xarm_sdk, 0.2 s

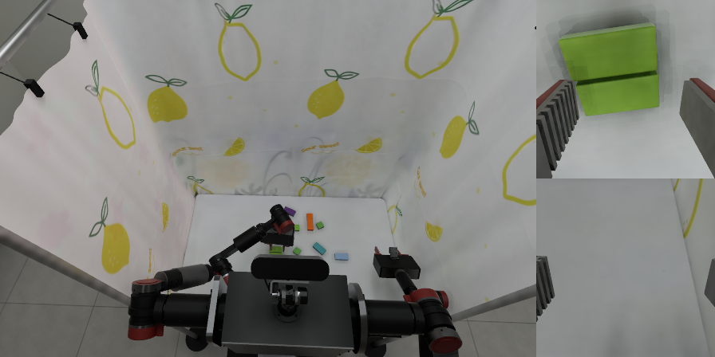R 309 -415 153, 77 -2 -63, -2 -100 1, 70. L 343 28 58, -12 -2 -99, -12 -99 3, 49. Camera -142 24 1337, 56 4 -83, 4 -100 -2
right.set_servo_cartesian([308.8, -414.6, 153.2, 178.8, -50.6, -0.1])
right.set_gripper_position(850)
left.set_servo_cartesian([342.9, 28.0, 58.1, 178.2, 6.8, -7.0])
left.set_gripper_position(598)

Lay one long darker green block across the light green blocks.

right.set_servo_cartesian([308.9, -414.3, 153.4, 178.9, -50.6, -0.2])
left.set_gripper_position(570)
